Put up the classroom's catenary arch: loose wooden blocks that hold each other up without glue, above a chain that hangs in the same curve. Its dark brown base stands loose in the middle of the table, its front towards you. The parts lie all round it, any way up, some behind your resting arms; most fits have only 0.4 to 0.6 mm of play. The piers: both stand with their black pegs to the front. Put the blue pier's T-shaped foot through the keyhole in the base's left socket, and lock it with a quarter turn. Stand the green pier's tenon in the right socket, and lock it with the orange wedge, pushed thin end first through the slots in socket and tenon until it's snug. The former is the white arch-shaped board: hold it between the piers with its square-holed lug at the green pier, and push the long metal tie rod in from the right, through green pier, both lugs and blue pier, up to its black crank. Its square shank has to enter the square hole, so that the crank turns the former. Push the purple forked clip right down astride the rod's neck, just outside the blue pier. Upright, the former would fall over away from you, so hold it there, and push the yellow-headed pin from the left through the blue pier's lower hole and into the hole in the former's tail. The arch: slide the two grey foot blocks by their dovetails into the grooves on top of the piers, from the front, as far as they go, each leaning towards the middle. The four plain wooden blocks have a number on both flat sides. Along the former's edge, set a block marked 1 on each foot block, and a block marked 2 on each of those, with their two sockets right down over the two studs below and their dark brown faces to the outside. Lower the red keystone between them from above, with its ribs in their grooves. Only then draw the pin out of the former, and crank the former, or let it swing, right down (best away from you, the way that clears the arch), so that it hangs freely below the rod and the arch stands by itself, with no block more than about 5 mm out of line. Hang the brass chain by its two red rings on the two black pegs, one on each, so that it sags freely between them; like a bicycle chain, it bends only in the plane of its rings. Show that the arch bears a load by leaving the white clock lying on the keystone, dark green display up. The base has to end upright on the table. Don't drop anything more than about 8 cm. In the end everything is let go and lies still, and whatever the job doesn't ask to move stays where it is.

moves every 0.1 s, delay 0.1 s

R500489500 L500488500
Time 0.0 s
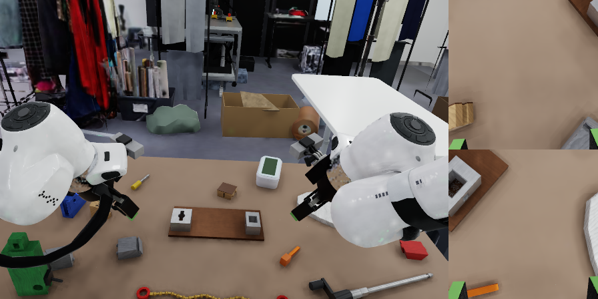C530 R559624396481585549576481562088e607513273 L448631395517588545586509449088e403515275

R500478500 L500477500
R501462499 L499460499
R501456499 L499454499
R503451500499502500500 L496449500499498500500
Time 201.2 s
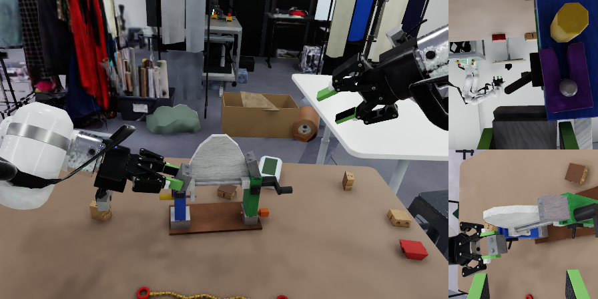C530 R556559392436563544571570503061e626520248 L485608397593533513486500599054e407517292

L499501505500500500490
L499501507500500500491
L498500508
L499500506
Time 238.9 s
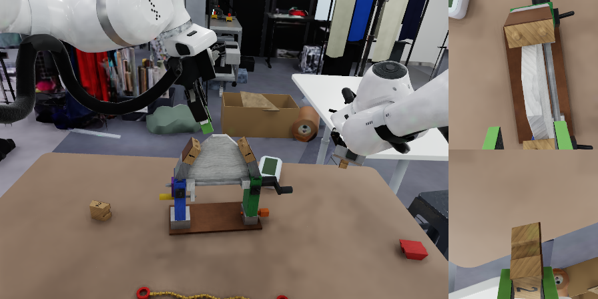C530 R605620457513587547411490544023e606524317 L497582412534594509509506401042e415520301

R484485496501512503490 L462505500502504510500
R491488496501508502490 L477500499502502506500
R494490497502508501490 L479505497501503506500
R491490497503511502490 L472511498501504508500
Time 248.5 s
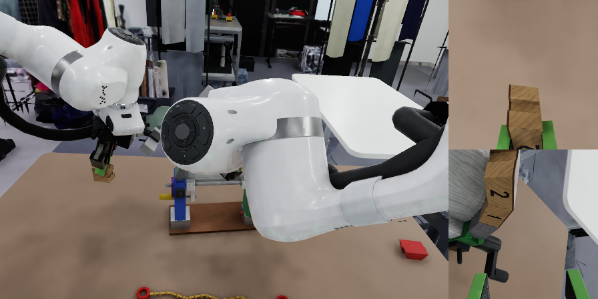C530 R528584392536552578557422525063e599514278 L433614416469594516492514401024e410518297

R523506499489501496500 L507477507508492502490
R528511497485501494500 L508476509511490501490
R527509500487502496500 L506478508509493502490
R523508501488501496500 L509480506508494502490
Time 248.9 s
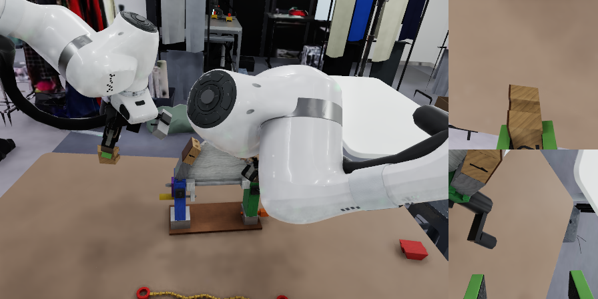C530 R540587392542562566552424538065e602513277 L436604420465590525504528404024e411518296

R525512500486500496500 L510479509511492501490
R527511501487501497500 L510479509510493501490
R525510503488500498500 L512481505510493500490
R526513500486499497500 L513480507511492500490
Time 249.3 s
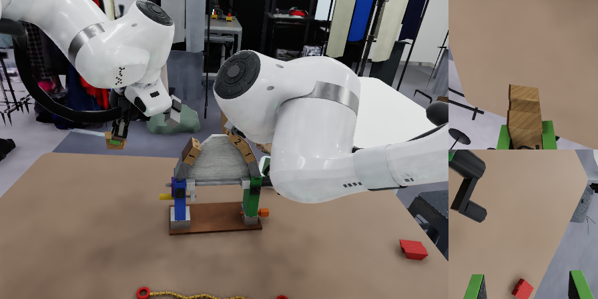C530 R550591393546570554549429550065e603513277 L441596423461586533513541410024e412518295

R527512502487500497500 L513481507510494500490
R526511503487500498500 L516484504510494500490
R525514501485499499500 L518484507512493499490
R526513504486500499500 L519484506511495500490
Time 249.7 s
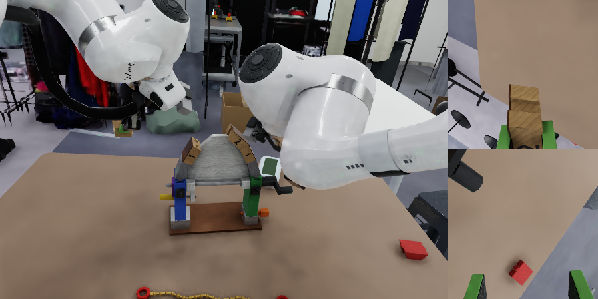C530 R562597393549577541546438563065e604513278 L447589425459581542522554419024e413518294

R525512506487499500500 L522486504510495500490
R525514503486498500500 L524487504512494499490
R526513503487498501500 L526488503512495499490
R526512505487498502500 L527490500511495498490
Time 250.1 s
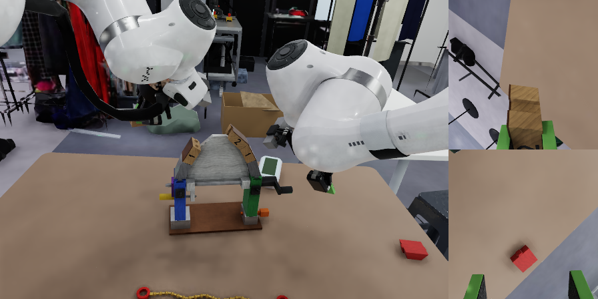C530 R574602395549583526545451575065e604513281 L457583427457574552529566431024e415518296

R525514504486497503500 L528491501512495497490
R526514505487498503500 L529493500511496498490
R525513505487497504500 L526494497512495498490
R525513503487495505500 L524492496513495497490
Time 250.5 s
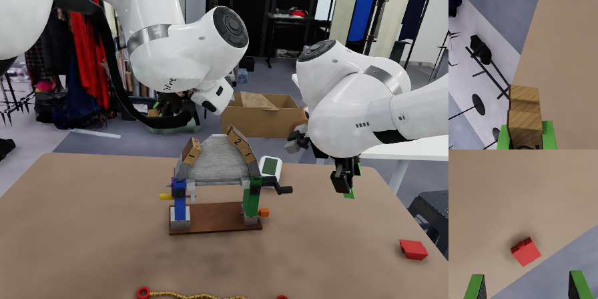C530 R585608397545588512543467584065e605513285 L469580426456566561536575444024e418519297

R526512504488496505500 L522493496512497498490
R526512504489496506500 L521496493512497498490
R524514503488494508500 L519496493513496496490
R524512502490495507500 L517497493511497497490
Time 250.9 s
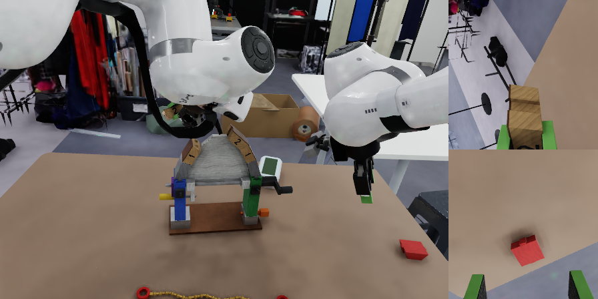C530 R597613397538593499539485591065e605514289 L478578424456557570542581460024e420520297

R525510503493494509500 L517496491512498497490
R524511500494493511500 L517496491514498495490
R524510500495495510500 L515498491512499496490
R525509498498493510500 L513497488512499496490
